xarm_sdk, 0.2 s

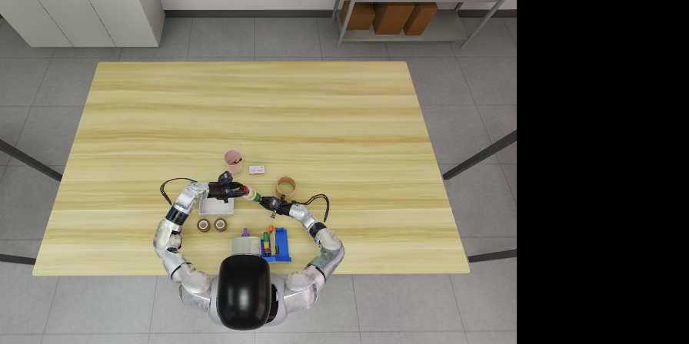R 336 -47 78, 41 83 -39, -91 36 -19, 20. L 343 32 197, 22 -86 -46, 85 40 -35, 34. Camera 14 -26 1101, 40 0 -92, 0 -100 0
right.set_servo_cartesian([335.5, -46.6, 77.9, -154.1, 64.2, -87.8])
right.set_gripper_position(199)
left.set_servo_cartesian([342.9, 32.0, 196.8, -142.6, 54.9, 147.3])
left.set_gripper_position(341)

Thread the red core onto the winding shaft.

right.set_servo_cartesian([335.6, -46.6, 78.0, -154.0, 64.3, -87.7])
right.set_gripper_position(0)
left.set_servo_cartesian([341.9, 26.0, 187.1, -143.2, 54.7, 146.6])
left.set_gripper_position(272)
